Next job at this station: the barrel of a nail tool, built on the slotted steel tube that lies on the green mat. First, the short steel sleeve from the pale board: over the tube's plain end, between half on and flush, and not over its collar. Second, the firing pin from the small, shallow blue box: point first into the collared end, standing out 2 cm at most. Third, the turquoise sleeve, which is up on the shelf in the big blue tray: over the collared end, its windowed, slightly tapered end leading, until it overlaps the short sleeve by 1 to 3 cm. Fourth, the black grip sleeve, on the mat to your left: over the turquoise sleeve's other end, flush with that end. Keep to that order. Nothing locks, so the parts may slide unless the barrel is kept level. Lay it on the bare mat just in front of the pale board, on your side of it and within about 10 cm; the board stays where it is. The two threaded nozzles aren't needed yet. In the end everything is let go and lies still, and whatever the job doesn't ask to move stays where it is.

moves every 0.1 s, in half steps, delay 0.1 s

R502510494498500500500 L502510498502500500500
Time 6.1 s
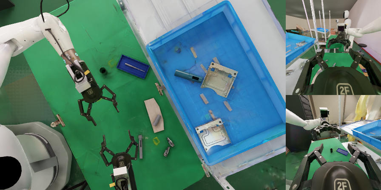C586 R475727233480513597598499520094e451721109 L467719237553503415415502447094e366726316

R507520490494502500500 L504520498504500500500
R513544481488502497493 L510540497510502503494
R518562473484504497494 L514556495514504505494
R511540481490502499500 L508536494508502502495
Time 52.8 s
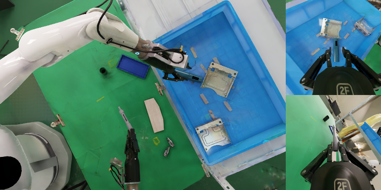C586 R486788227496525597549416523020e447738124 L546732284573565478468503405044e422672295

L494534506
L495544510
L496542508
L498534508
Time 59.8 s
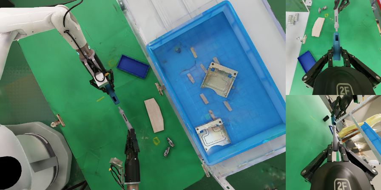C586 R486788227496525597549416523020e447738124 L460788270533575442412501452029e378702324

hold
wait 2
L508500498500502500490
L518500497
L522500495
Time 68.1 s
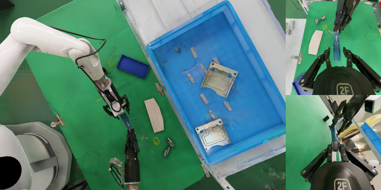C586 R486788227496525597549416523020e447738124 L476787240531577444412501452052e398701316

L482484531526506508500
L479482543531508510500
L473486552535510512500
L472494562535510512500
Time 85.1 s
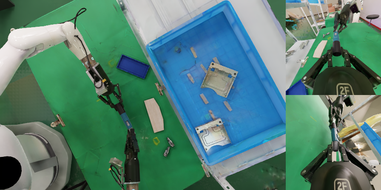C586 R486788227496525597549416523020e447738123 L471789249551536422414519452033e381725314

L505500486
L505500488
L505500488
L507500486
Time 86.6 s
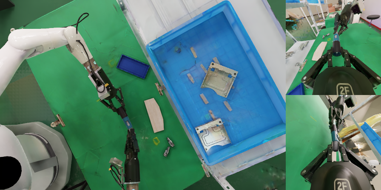C586 R486788227496525597549416523020e447738123 L474789244551535422414519452034e381725313

L500500498498500500520
L502498500500500500505
L498494506502498502500
Re506490494 L493490514504496504500
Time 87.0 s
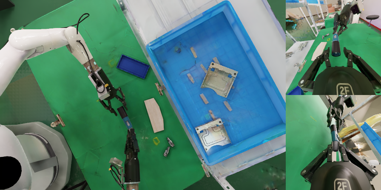C586 R486788227496525597549416523020e447738123 L474789244551535422414518452056e380724314

Re506490492 L484486535510494509500
R506502494 L477480547513492511500
R504504498500502504490 L472480560515492511500
R500506500500502508490 L464484564515492511500
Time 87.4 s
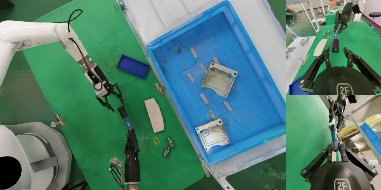C586 R486787227497525597550416523020e448737123 L470786250552544427415515449056e372717320

R500506502498502506490 L466486560513492511500
R502512502495504512490 L464490558513492511500
R502520498495508520490 L462492560513494509500
R502518498495506516490 L469494550510496507500
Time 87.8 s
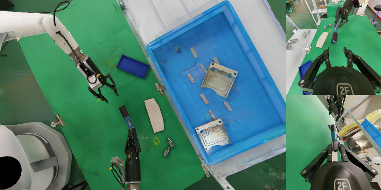C586 R487789227498526597557421522020e448737123 L462783262552555434417513446056e363706325

R504520500495510522490 L478494535506496506500
R510526501492514532490 L480496527506496506500
R508530498490514533490e501488486 L489498519
R508530500490514533490e505486486 L496500508
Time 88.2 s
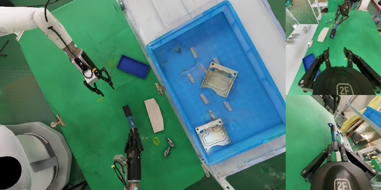C586 R489793228500530595573435520020e447737122 L458782269551560438418512444056e359701326

R514526501492514534490
R514526501492514534490
R514526503490516533490
R508530502490514531490
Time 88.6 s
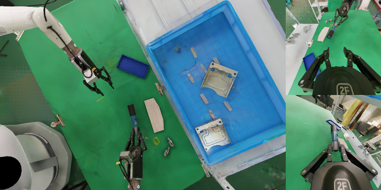C586 R493798228502537593589458514020e448736121 L458782269551560439418512444056e358701326

R510532499490514531490
R510532499490514533490
R510528501492512532490
R508528502492512530490
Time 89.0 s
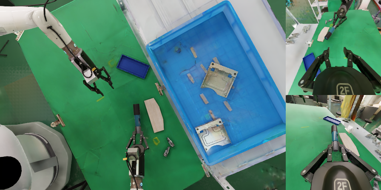C586 R496804228503543590598482506020e450734122 L458782269551560439418512444056e358701326

R504526504495508522490
R502526502495506514490
R498518502498502508490
R496516502
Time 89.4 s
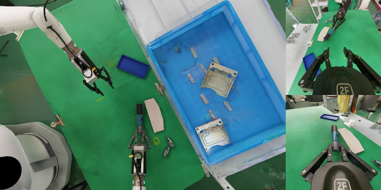C586 R498809228502547588600496500020e453734126 L458782269551560439418512444056e358701326

R496518502
R494518502
R494518500
R494518500
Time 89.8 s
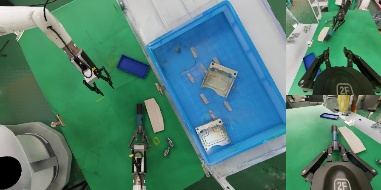C586 R498811228502547588600496500020e455735129 L458782269551560439418512444056e358701326

R496514500
R498510500
R498510498
R498508498
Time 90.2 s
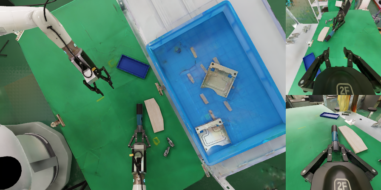C586 R497813228502546589600496500020e455736131 L458782269551560439418512444056e358701326

R498506498
R498506496
R496508496
R498506496
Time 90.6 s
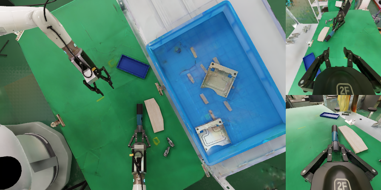C586 R497813229501546589600497500020e456736132 L458782269551560439418512444056e358701326

R502504498
hold
hold
hold
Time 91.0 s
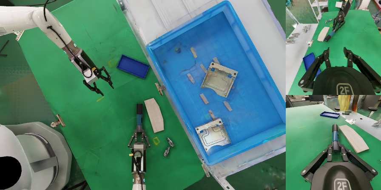C586 R497814229501547588600496501020e456735132 L458782269551560439418512444056e358701326

hold
R500500494
R501500490
R499500490500500502524
R498500494500500502524
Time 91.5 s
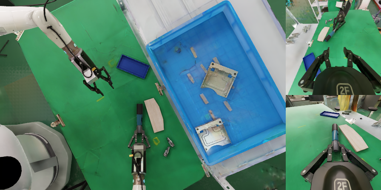C586 R497814227501547588600496500022e456735132 L458782269551560439418512444056e358701326

R498500498500500500520e496500494
R496504496498500500505
R496502492
R497500486
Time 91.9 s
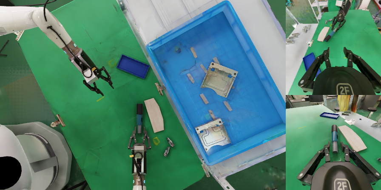C586 R498813227502546589600496500043e456735130 L458782269551560439418512444056e358701326

R495490482
R495478480
R498462472
R500450466
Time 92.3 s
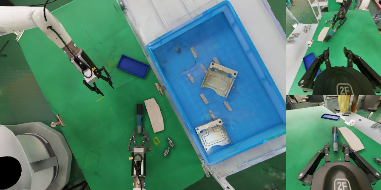C586 R497808225501546589600497501043e454733124 L458782269551560439418512444056e358701326

R502448466
R502454470
R501466478
R501478482
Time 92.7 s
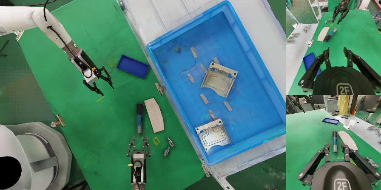C586 R497796221501547589600497500043e452727115 L458782269551560439418512444056e358701326

R501494488
R500502494
R498506498
R498506496
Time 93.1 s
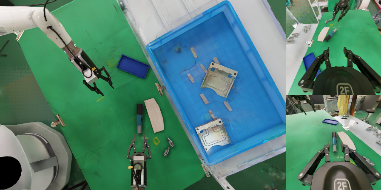C586 R497794219501547588600497500043e451725113 L458782269551560439418512444056e358701326

R498506496
R498506496
R498504498
hold
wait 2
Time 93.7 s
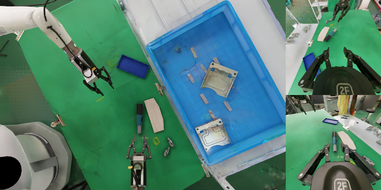C586 R497794219501547588600497500043e451725113 L458782269551560439418512444056e358701326

hold
hold
hold
hold
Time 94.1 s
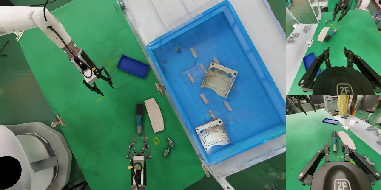C586 R497794219501547588600497500043e451725113 L458782269551560439418512444056e358701326

hold
hold
hold
hold
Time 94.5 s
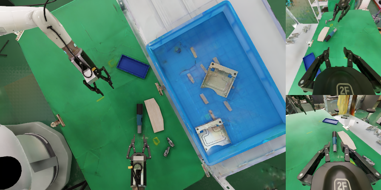C586 R497794219501547588600497500043e451725113 L458782269551560439418512444056e358701326

hold
hold
hold
hold
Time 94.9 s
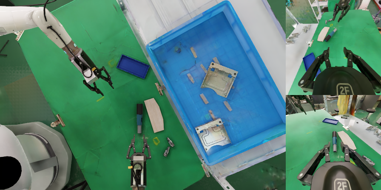C586 R497794219501547588600497500043e451725113 L458782269551560439418512444056e358701326

done
